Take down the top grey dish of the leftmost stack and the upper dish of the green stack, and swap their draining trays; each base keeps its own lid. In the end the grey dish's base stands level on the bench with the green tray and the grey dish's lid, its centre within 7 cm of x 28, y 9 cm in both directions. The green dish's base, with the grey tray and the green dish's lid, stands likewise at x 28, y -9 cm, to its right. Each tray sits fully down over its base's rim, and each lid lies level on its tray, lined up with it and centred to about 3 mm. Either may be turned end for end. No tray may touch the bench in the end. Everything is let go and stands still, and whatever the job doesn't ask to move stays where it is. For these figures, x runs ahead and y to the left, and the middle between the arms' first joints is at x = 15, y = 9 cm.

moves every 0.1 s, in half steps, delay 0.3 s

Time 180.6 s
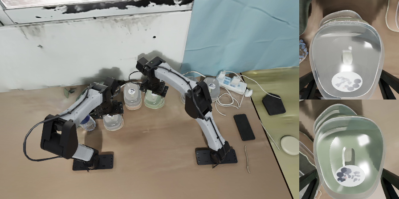C563 R502723371501600499594499466093 L445724340499600498597502523094

R502506500500500498495 L500500500500500500495
R502502500500500500495 L500496500502500500495
R502496500502500500505 L500490502506500499505
R500484500503500504500 L501478504511500496500
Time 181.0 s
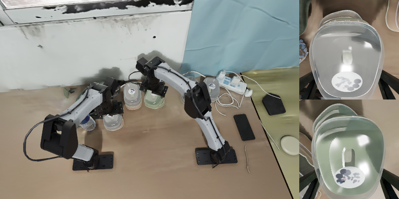C563 R502724371501600498594499466092 L445724340499600498597502523094

R500474502505500505500 L501468504515500495500
R516466477507482505500 L508454486523514492500
R532460452507464507500 L513448469525528491500
R559464412507436505500 L522468431517552495500
R573468385507414503500 L530498395505574503500
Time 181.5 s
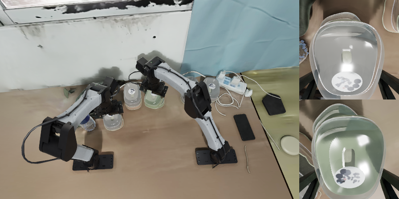C563 R502724371501600499594499466092 L446722340500600502597499523094

R573470367505398503500 L533520378496588509500
R568474362505388503500 L529522381496594511500
R564486360505386503500 L535520390498594511500
R560496361505386505500 L538520397498590511500
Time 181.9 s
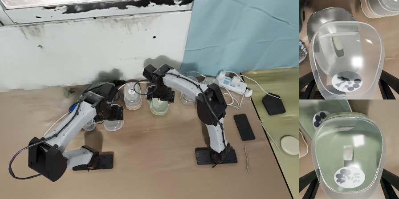C563 R512723358500600499600500492092 L450716331506599513600494497094

R556504362503386506500 L541526401498584511500
R552512360503386506500 L539530403498576513500
R546518360503388504500 L529536403498578513500
R543520358503390504500 L522538407500580512500
